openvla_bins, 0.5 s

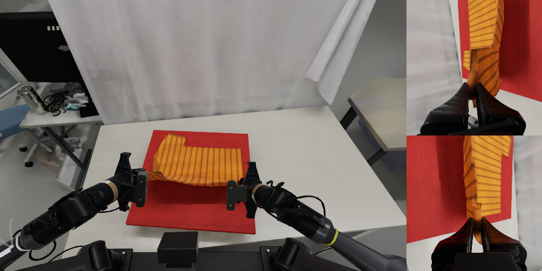R 124 162 671, -22 3 97, 4 -100 4, 11. L -191 117 620, 29 -15 95, -10 98 18, 11. Camera 889, -3 -63 -78

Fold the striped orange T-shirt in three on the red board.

126 178 134 106 124 130 0 127 176 141 96 136 128 0
